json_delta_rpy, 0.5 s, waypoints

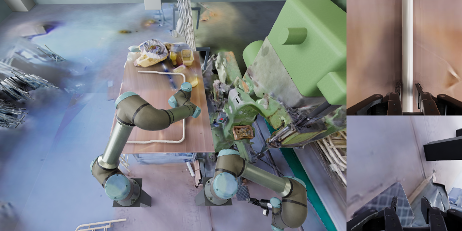R -14 -700 -528, 26 65 -71, 27 66 71, 40. L 614 -108 19, 0 0 -100, 7 100 0, 25. Camera -132 -12 1122, 54 0 -84, -1 -100 -1

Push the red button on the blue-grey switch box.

{"right": {"position": {"x": 0.1, "y": -0.1, "z": -0.2}, "rotation": {"roll": -0.1, "pitch": -0.1, "yaw": 0.0}}, "left": {"position": {"x": -8.4, "y": -4.9, "z": 24.4}, "rotation": {"roll": 0.1, "pitch": 0.1, "yaw": 0.1}, "grip": 0.39}}
